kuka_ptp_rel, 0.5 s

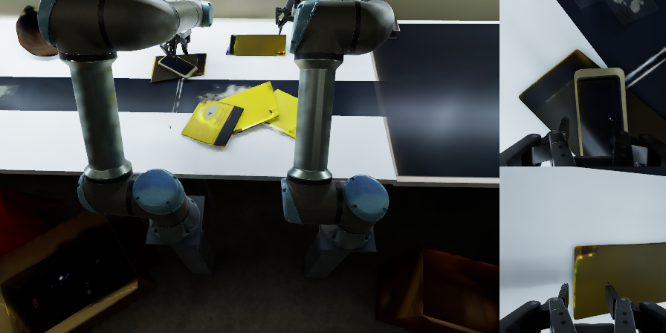R joints 89 -42 61 -109 -78 1, 791 -86 72, 0 22 -97, 3 97 22, 48. L joints 85 -57 89 -123 -92 -56, 671 336 53, 0 -2 -100, -79 61 -1, 48. Camera -338 1 970, 49 3 -87, 4 -100 -2

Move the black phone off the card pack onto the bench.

R: GRIP(48.2)
L: PTP_REL {A1 0.41, A2 -0.96, A3 1.81, A4 -0.72, A5 0.80, A6 -2.66}
L: GRIP(48.6)
